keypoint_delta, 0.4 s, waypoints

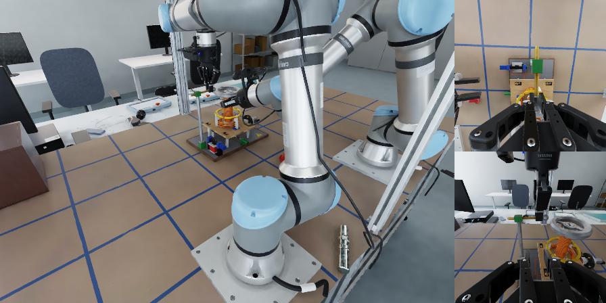R -7 315 848, -57 41 71, 78 -3 63, 29. L -80 292 957, 1 100 1, -65 -1 76, 14. Camera 579, -1 54 84, 100 1 0

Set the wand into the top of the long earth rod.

R499499500505502503499502497 L495501496508500489490500510
